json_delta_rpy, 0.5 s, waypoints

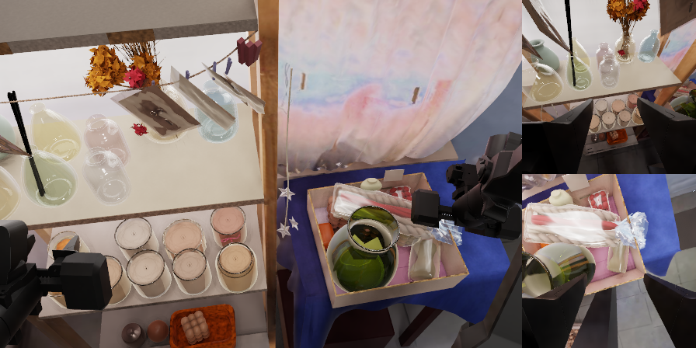R 325 -401 -136, 24 0 -97, -28 -96 -7, 67. L 225 230 150, 85 -14 -51, -16 -99 0, 52. Camera -51 -2 649, 57 -5 -82, -12 -99 -2

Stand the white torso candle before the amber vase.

{"right": {"position": {"x": 23.5, "y": -9.2, "z": -101.1}, "rotation": {"roll": 7.0, "pitch": 8.4, "yaw": 1.8}}, "left": {"position": {"x": 0.0, "y": 0.0, "z": -0.2}}}
